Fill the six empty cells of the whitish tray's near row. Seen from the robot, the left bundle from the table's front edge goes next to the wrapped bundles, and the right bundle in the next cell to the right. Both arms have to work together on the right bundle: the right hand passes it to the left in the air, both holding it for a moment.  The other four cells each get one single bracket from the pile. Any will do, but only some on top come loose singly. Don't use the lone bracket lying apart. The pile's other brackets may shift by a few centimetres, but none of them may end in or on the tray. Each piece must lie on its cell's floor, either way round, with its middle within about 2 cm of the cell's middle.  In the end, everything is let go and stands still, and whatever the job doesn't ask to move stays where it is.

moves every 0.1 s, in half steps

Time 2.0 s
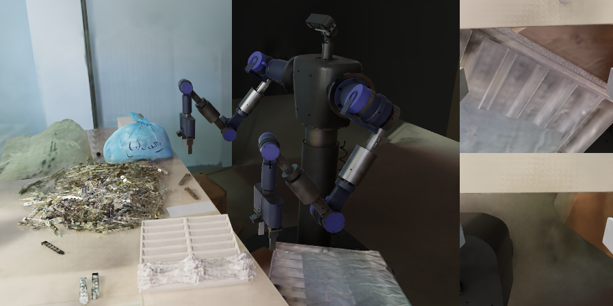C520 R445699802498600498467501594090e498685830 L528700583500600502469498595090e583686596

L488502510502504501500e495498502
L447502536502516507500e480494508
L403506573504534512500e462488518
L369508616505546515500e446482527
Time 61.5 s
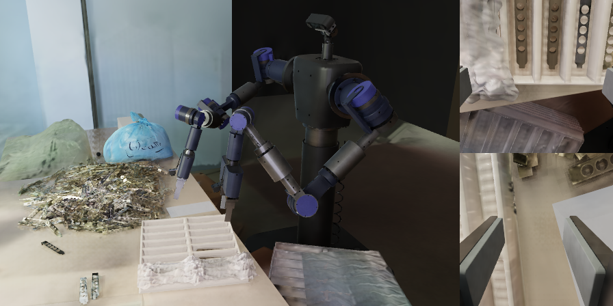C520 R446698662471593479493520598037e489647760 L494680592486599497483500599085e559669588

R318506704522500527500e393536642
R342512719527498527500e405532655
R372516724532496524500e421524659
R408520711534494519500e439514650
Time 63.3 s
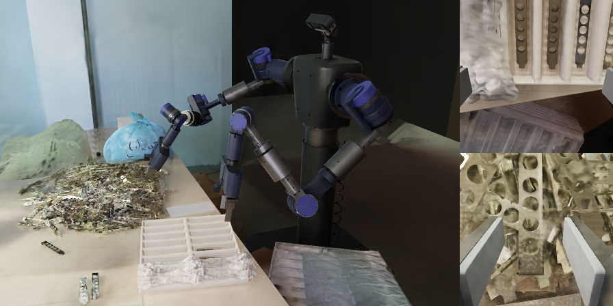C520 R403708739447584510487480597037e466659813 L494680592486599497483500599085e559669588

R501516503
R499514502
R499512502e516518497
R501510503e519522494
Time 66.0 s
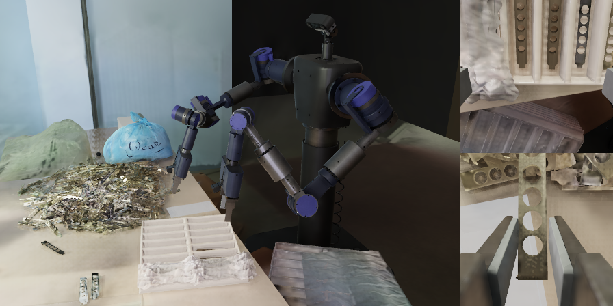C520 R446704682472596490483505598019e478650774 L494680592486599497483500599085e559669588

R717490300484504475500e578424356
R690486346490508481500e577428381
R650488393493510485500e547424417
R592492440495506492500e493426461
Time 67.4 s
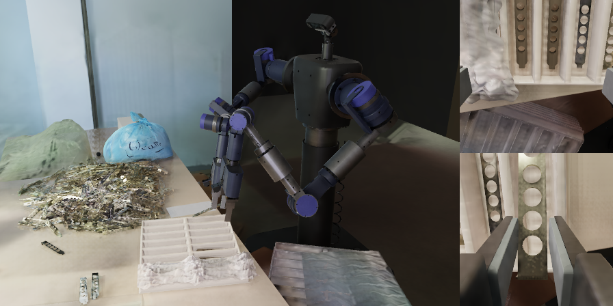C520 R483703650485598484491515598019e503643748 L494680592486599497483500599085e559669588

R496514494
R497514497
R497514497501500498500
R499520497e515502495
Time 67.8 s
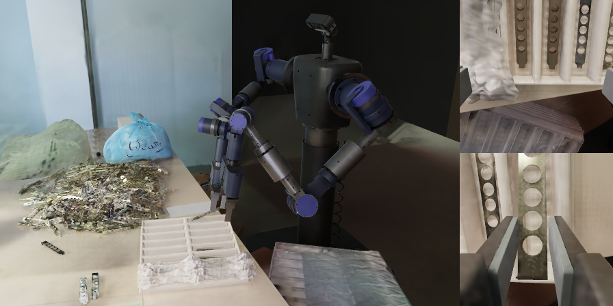C520 R482706649486598484491515598019e505643747 L494680592486599497483500599085e559669588

R500524500
R502522501
R500520500
R502514501
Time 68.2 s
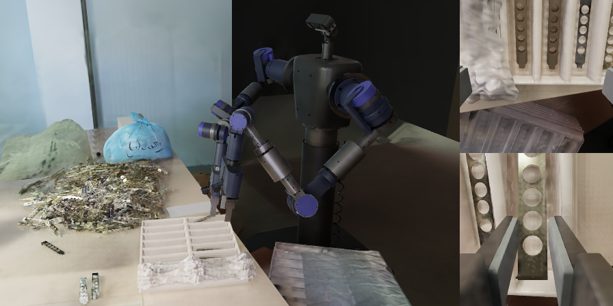C520 R482711649486598484491515598019e506644747 L494680592486599497483500599085e559669588

R502508501
R500504500500500500514
R500500500500500500505
R500500500500500500495
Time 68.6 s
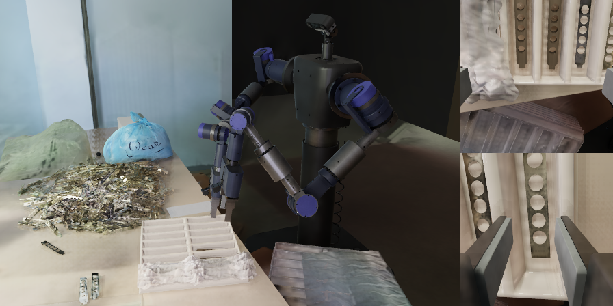C520 R482711649486598484491515598026e507644747 L494680592486599497483500599085e559669588

hold
hold
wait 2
R500482500
R500464500
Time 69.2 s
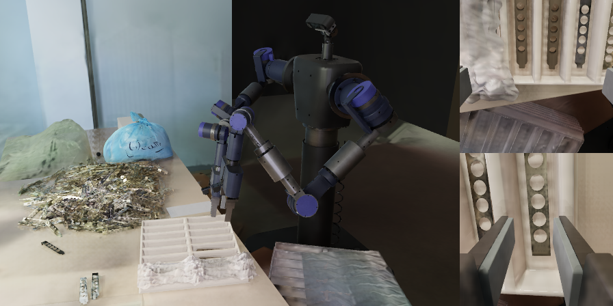C520 R482711649486598484491515598024e506644747 L494680592486599497483500599085e559669588

R503442514496496499520
R508430531494492500520
R507426534492490499526e482536532
R508428537492490497520e485528529
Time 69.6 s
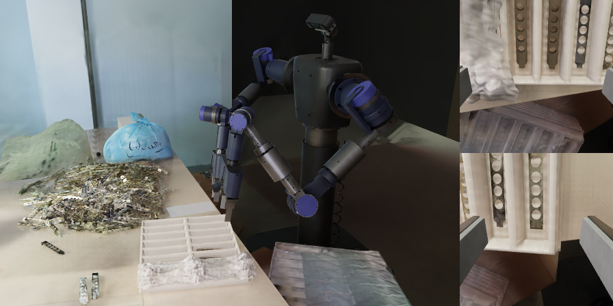C520 R484694654488597478484520597062e502648752 L494680592486599497483500599085e559669588

R508426537491492497526
R508426537490492498520
R503462522496496499505
R501490504
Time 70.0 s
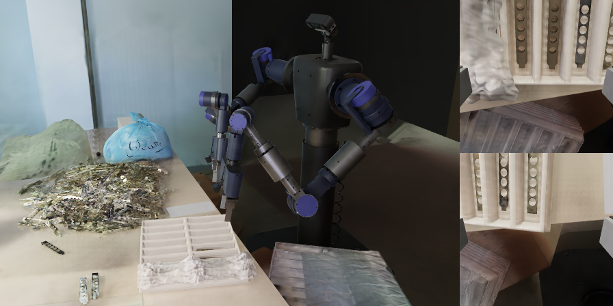C520 R486683660490596473481524595086e499651756 L494680592486599497483500599085e559669588

hold
hold
hold
hold
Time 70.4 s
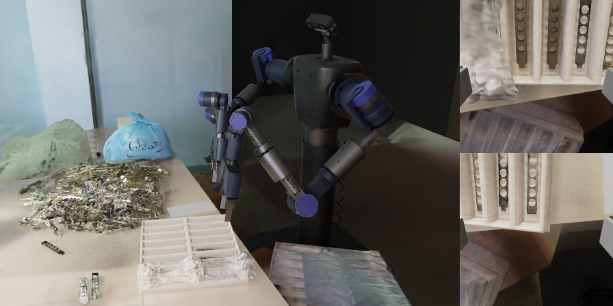C520 R485683660490596473481524595086e499651756 L494680592486599497483500599085e559669588

hold
hold
hold
hold
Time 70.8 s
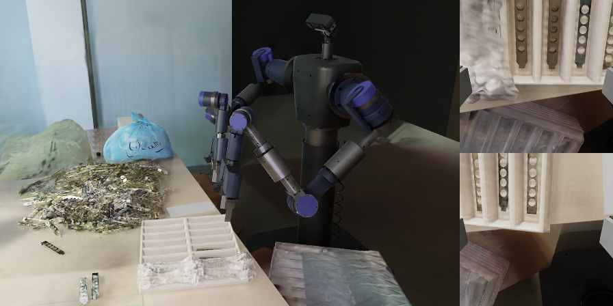C520 R485683660490596473481524595086e499651756 L494680592486599497483500599085e559669588

hold
hold
hold
hold
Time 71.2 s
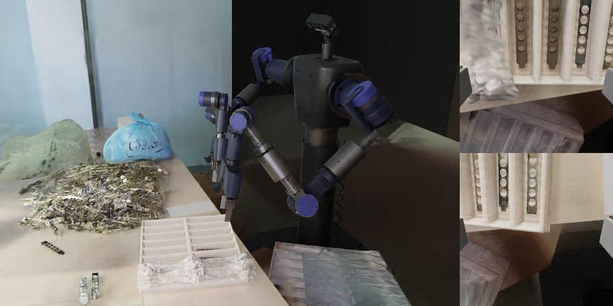C520 R485683660490596473481524595086e499651756 L494680592486599497483500599085e559669588

done
